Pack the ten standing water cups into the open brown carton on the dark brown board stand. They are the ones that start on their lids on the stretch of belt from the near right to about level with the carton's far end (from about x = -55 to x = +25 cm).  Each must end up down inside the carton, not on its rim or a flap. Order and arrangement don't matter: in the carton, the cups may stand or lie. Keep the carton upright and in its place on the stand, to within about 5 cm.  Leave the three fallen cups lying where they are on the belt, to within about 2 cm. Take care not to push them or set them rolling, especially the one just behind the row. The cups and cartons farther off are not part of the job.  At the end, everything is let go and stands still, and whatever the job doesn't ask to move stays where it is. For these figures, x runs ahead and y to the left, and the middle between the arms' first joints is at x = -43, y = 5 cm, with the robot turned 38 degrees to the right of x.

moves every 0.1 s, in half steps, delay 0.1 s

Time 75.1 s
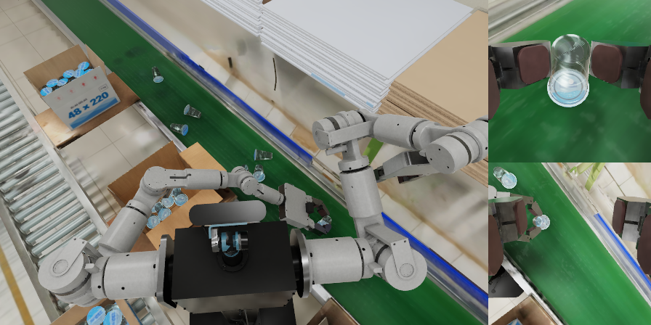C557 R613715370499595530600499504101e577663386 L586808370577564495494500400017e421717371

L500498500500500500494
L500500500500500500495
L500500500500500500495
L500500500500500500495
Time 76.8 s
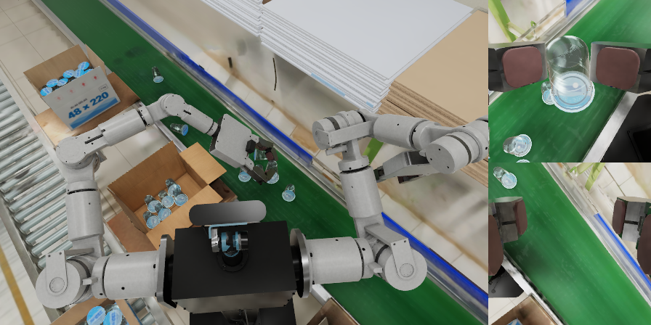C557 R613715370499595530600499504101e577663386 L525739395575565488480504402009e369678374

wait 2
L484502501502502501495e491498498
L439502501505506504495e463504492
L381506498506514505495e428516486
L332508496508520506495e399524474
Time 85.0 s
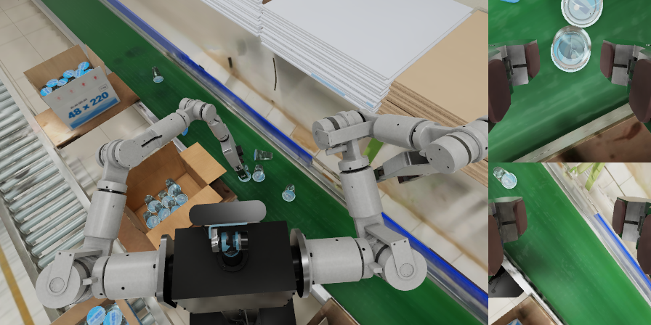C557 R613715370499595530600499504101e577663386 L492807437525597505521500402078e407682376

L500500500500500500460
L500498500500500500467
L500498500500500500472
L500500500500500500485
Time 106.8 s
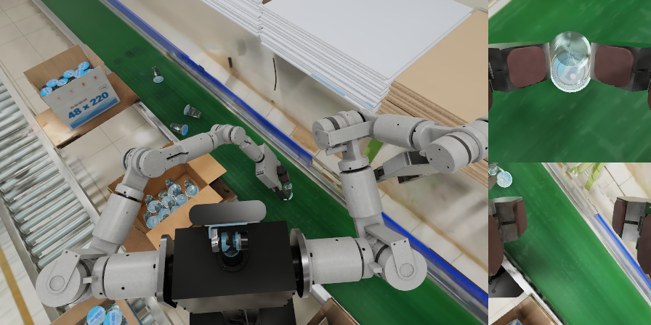C557 R613715370499595530600499504101e577663386 L546807410550587498495500400009e424688371

L500500500500500500495e498510503
L500500500500500500495
hold
hold
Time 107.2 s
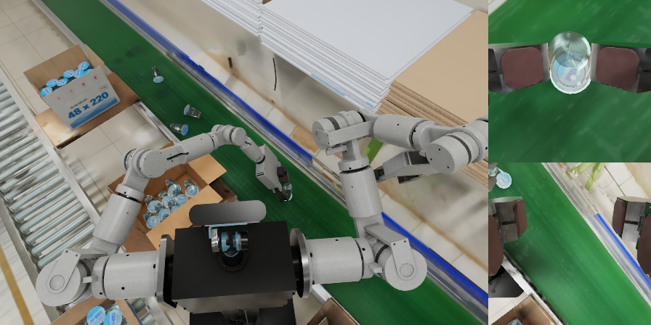C557 R613715370499595530600499504101e577663386 L546808409550587497494500400007e424688371

L483486510e486494505
L434448535500500503495e453464512
L377396557499500504495e414426515
L336344565502502504495e377396507
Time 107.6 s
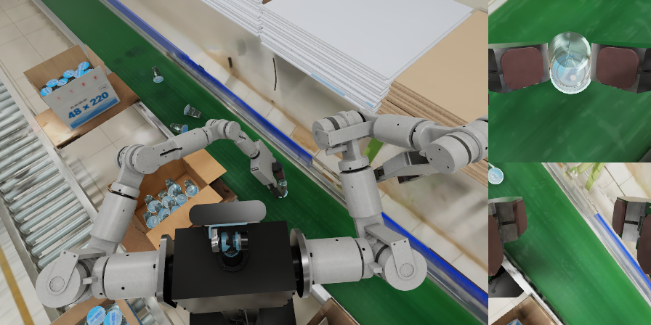C557 R613715370499595530600499504101e577663386 L536800413548587496494499400007e416682372

L314302550504504501495e350378490
L314276520505508496495e339372464
L327282490506510495495e347388445
L351306468508510496495e362410434
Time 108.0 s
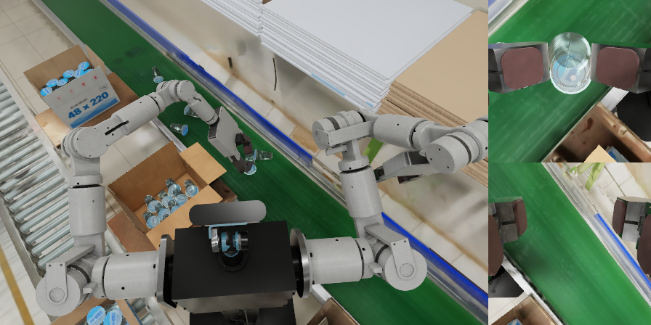C557 R613715370499595530600499504101e577663386 L498759419548588496488502401007e387658368

L384348458508510496495e391436438
L432408471507506498495e431464458
L473464492e473488482
L494494501
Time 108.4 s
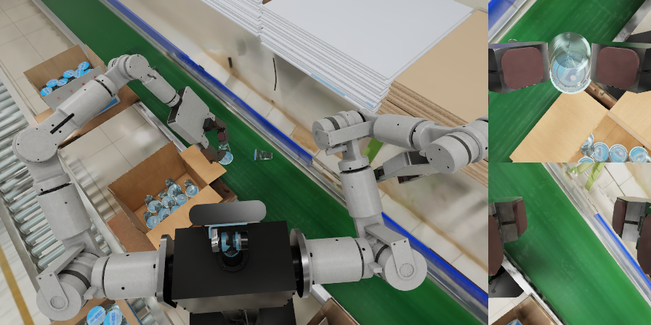C557 R613715370499595530600499504101e577663386 L478732413550586497483506402007e367646358

L498500503
L498502503
L496502502
hold
hold
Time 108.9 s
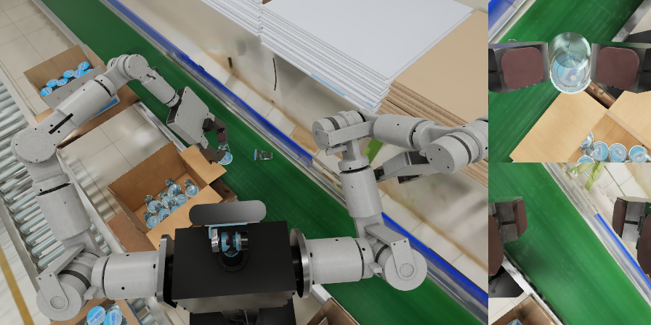C557 R613715370499595530600499504101e577663386 L477731412550587497482506402007e366646357

hold
hold
L482508497500502500495e483506500
L438528486502510501495e445516493
L386552469504522501495e402532484
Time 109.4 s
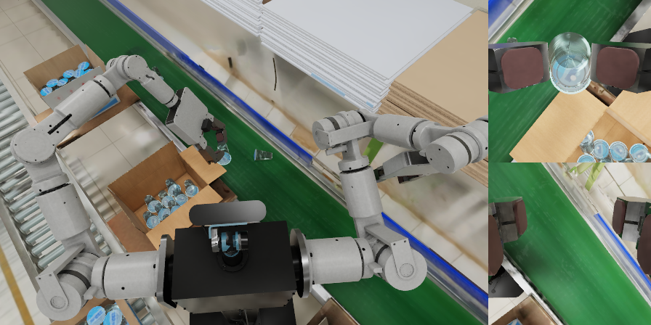C557 R613715370499595530600499504101e577663386 L474733412549587496481507402007e363647357

L354572445506530499495e368548469
L344582428507532498495e355562453
L351584413509536494495e359572441
L376576412509534494495e380572437
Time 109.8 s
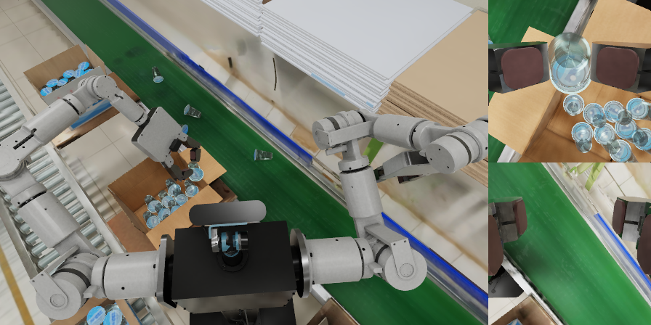C557 R613715370499595530600499504101e577663386 L443749399548587489457512410007e338657350

L409560424506526495495e409562444
L448536453504514495495e444540461
L482514481e478516483
L497502498
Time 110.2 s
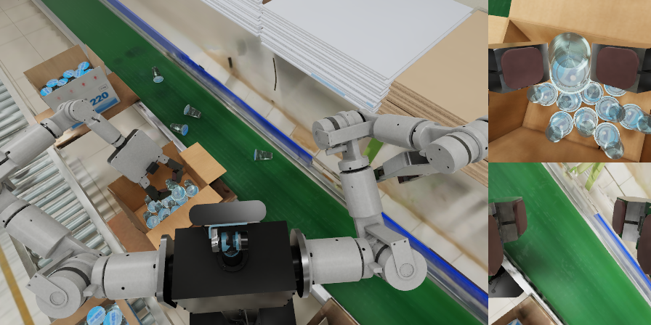C557 R613715370499595530600499504101e577663386 L426760385548586485444517419007e321668341

hold
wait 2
L516542505494502501495e519500524
L542642514485506504495e567508583
L542726511479510512495e607526618
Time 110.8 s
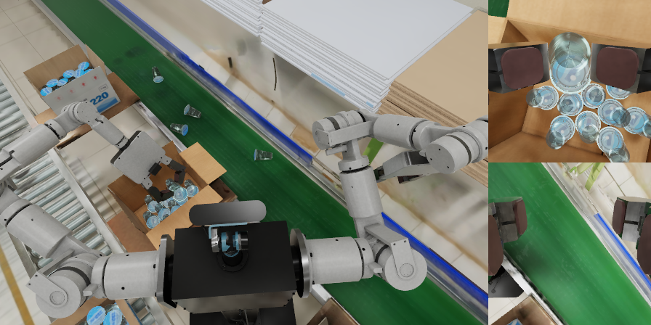C557 R613715370499595530600499504101e577663386 L430768387549585482443516420007e324669344

L519700502483508512495e595532597
L504590491492502507495e543516540
L498520493
L500500500
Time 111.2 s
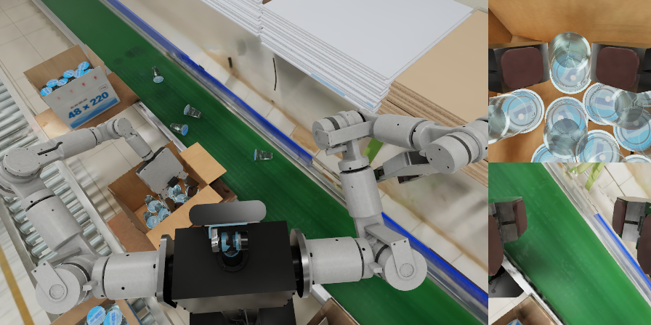C557 R613715370499595530600499504101e577663386 L434799387542586472438505421007e339673360

hold
hold
L500500500500500500540
L500498500500500500540
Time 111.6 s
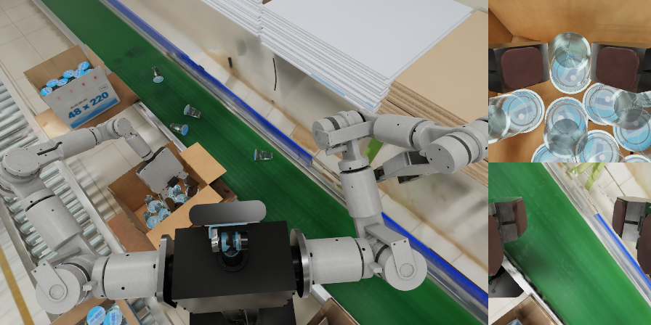C557 R613715370499595530600499504101e577663386 L434799387542586472438505421012e339672360

L500498500500500500540
L500500500500500500532
L500500500500500500522
L500498500500500500505
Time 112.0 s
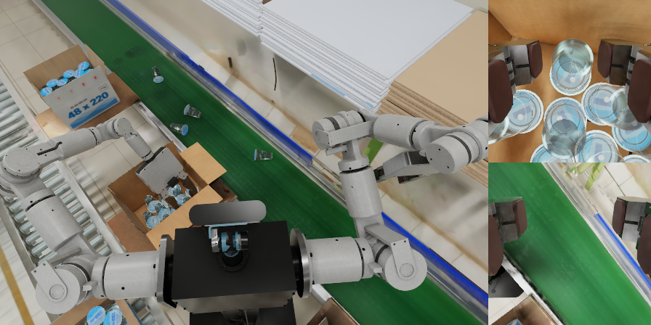C557 R613715370499595530600499504101e577663386 L434798387542586472438505421076e339672360

hold
hold
hold
hold
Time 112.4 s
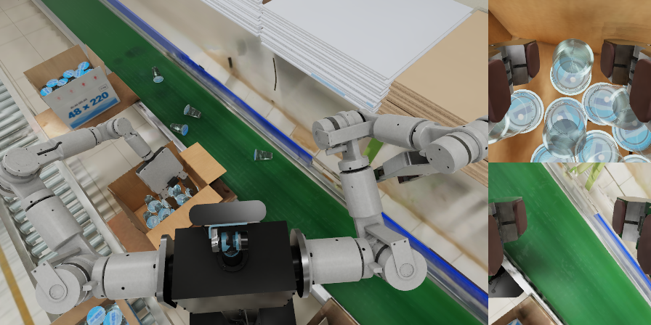C557 R613715370499595530600499504101e577663386 L434798387542586472438505421078e339672360

hold
hold
L494472505e490492490
L479400512504496498500e464472461
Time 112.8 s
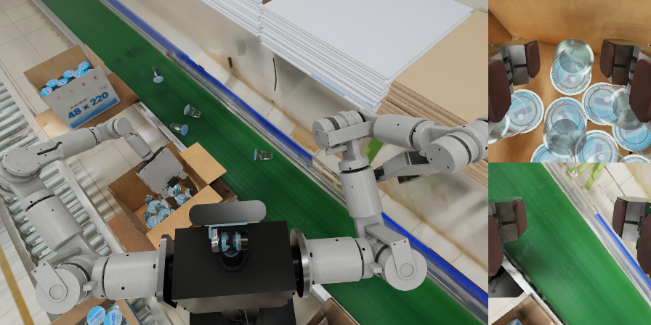C557 R613715370499595530600499504101e577663386 L434797387542586472438505421077e337671358

L458328513509492494500e437454425
L441296505512490494500e424456405
L439318494515492496500e433468409
L456382492511494498500e455482436
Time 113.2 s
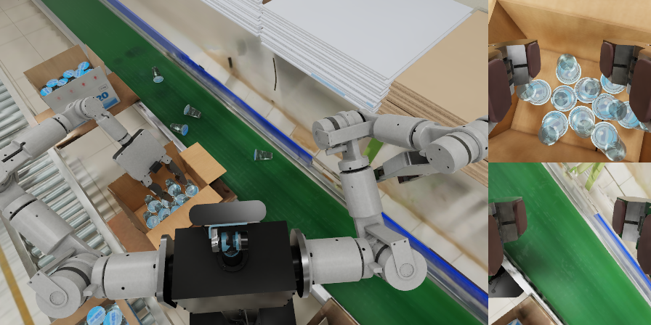C557 R613715370499595530600499504101e577663386 L424763388546586479443511418077e327665346

L483454500506496499500e484494475
L497492500
hold
hold
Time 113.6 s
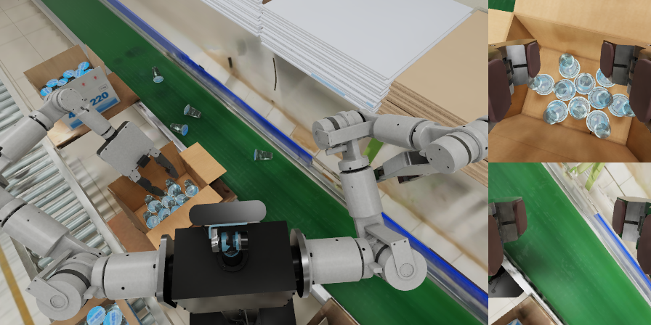C557 R613715370499595530600499504101e577663386 L420752387547587484445514418078e322663339

hold
hold
hold
hold
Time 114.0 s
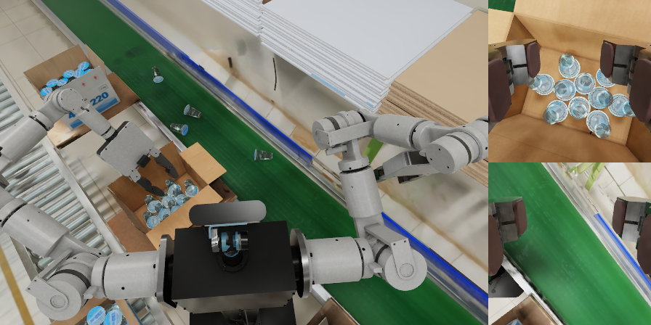C557 R613715370499595530600499504101e577663386 L420752387547587484445514418078e322663339

hold
hold
hold
hold
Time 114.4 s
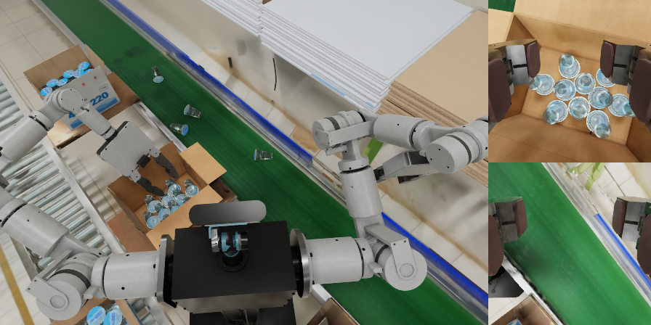C557 R613715370499595530600499504101e577663386 L420752387547587484445514418078e322663339

hold
hold
hold
hold
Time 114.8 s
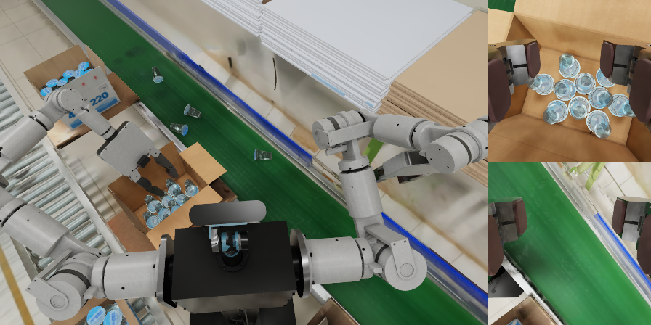C557 R613715370499595530600499504101e577663386 L420752387547587484445514418078e322663339

done
